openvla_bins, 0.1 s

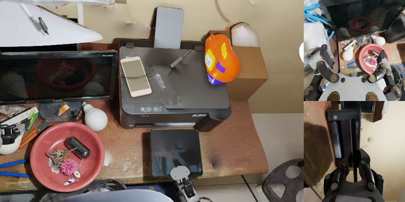R 77 217 922, -39 -87 30, 16 -38 -91, 11. L -379 41 740, -4 -48 88, 98 14 12, 121. Camera 1037, 16 -44 -88

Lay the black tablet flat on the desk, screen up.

125 136 136 128 128 128 0 128 128 128 128 128 128 255
